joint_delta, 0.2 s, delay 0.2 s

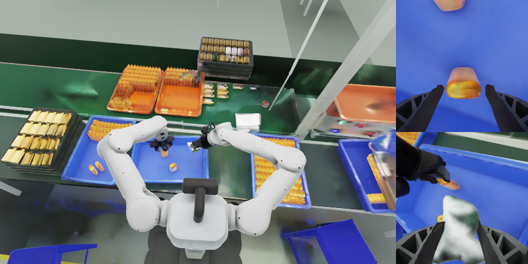R joints 12 -48 -16 -105 147 38 -24, 419 43 203, 13 61 -78, 47 -73 -49, 41. L joints 154 56 -123 -87 -9 -26 -48, 453 227 78, 1 0 -100, -43 90 0, 57. Camera -189 10 1273, 55 1 -83, 5 -100 2

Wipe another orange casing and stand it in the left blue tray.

R500500500500500500500459 L541509503517519512528460
